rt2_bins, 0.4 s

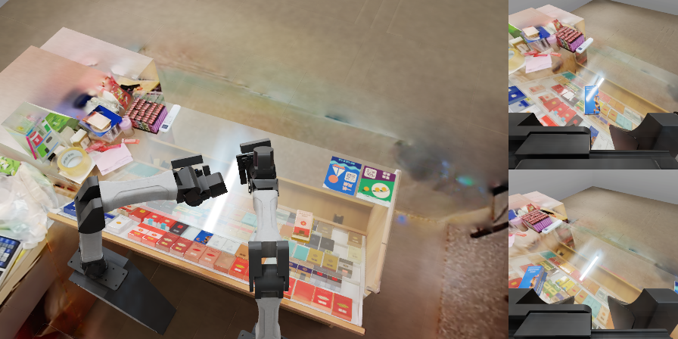R 483 -38 134, 62 51 -60, 63 -77 -1, 67. L 333 107 133, 55 46 -69, 64 -77 -1, 70. Camera -100 -317 1223, 47 22 -86, 42 -91 0

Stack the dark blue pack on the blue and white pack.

0 128 128 128 128 128 128 26 128 128 128 128 128 129 16
